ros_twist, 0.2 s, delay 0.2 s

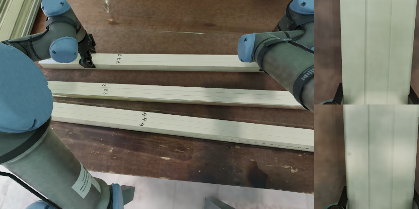R 636 -329 27, -1 0 -100, -100 -7 1, 54. L 587 371 28, 0 0 -100, 100 7 0, 54. Camera 164 -21 783, 31 11 -94, 13 -99 -8

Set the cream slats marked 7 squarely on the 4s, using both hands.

right_twist: {linear: {x: -0.022, y: -0.004, z: 0.056}, angular: {x: -0.01, y: 0.01, z: 0.00}}
right_gripper: {position: 0.014}
left_twist: {linear: {x: -0.019, y: -0.001, z: 0.058}, angular: {x: 0.00, y: 0.00, z: 0.00}}
left_gripper: {position: 0.013}
